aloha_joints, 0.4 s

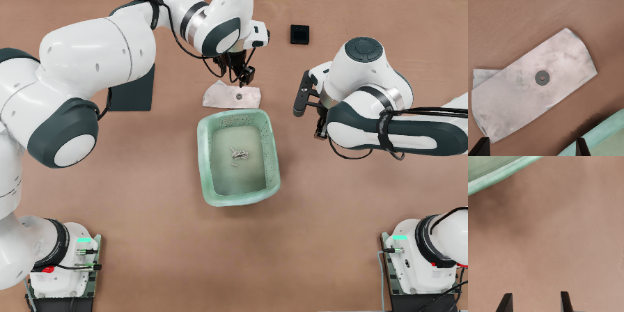R joints 17 -12 27 -149 8 137 -33, 308 -232 173, 0 0 -100, 94 -33 0, 42. L joints -53 36 7 -85 -4 120 -5, 490 21 160, -1 1 -100, -63 -77 0, 70. Camera -94 18 1035, 35 0 -94, -1 -100 -1
[-0.918, 0.625, 0.124, -1.491, -0.067, 2.088, -0.088, 0.78, 0.303, -0.216, 0.468, -2.593, 0.144, 2.398, -0.575, 0.46]

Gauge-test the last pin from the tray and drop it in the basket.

done
